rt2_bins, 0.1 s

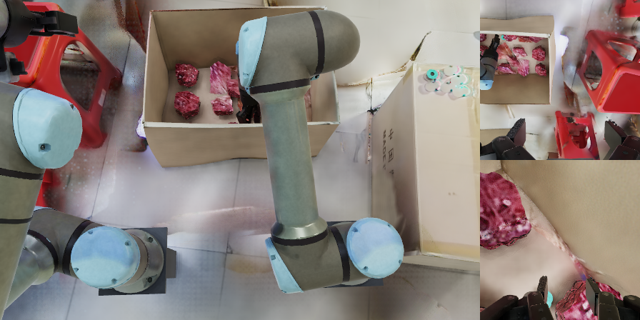R 467 -62 113, -46 -5 -89, -69 65 32, 47. L 368 322 814, 48 0 -88, 0 100 -1, 88. Camera -47 4 1377, 29 -1 -96, -4 -100 0

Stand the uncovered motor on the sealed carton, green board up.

0 130 127 129 121 127 117 119 128 128 128 128 128 128 0
